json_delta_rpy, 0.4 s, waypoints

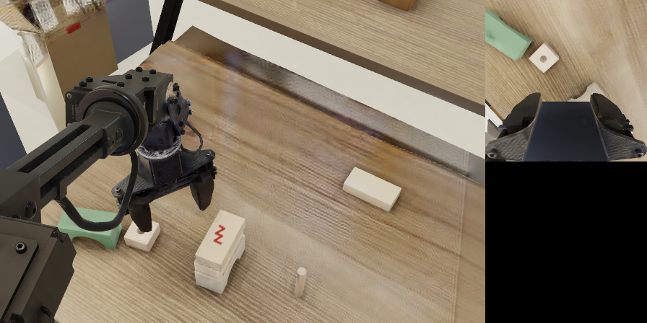R 247 92 88, 1 -2 -100, 87 -49 2, 50. Camera -4 -161 591, 52 35 -78, 55 -83 0

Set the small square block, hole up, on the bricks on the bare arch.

{"arm": {"position": {"x": -11.4, "y": 36.1, "z": -25.6}, "rotation": {"roll": 0.9, "pitch": 0.7, "yaw": 30.8}, "grip": 1.00}}
